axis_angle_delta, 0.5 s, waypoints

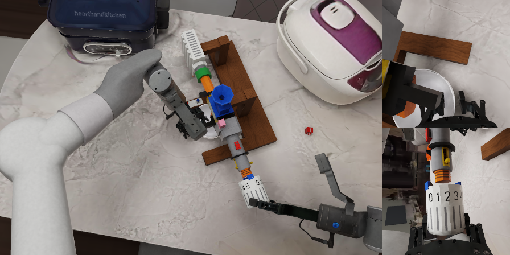R 261 -123 181, 9 94 -33, 19 -35 -92, 57. L 459 55 51, -24 -48 -84, -71 68 -19, 24. Camera 178 29 949, 30 5 -95, 16 -99 0

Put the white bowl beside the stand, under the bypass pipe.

right position: 1.2 0.7 0.0; rotation: -0.68 -0.43 0.59 0.2; gripper: 1.7
left position: 0.0 0.0 0.0; gripper: 2.6
